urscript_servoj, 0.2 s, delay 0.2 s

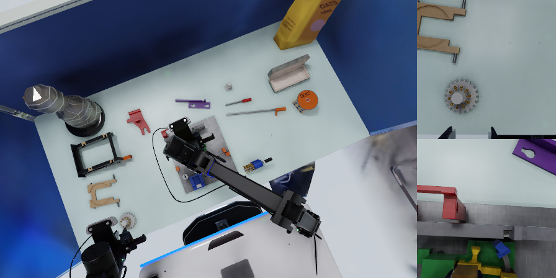R joints 40 125 107 -49 18 34, 435 -16 92, 49 -1 -87, 2 -100 2, 16. L joints -9 56 61 -65 -4 -9, 230 271 193, 46 -2 -89, -2 -100 1, 26. Camera 284 -35 968, 14 -6 -99, -37 -93 0
servoj([0.6993, 2.1778, 1.8710, -0.8492, 0.3165, 0.5926]) # right
rq_move(209) # right
servoj([-0.1630, 0.9827, 1.0592, -1.1430, -0.0697, -0.1574]) # left
rq_move(181) # left

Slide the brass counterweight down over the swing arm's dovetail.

servoj([0.6909, 2.2009, 1.8869, -0.8315, 0.3448, 0.6686]) # right
rq_move(255) # right
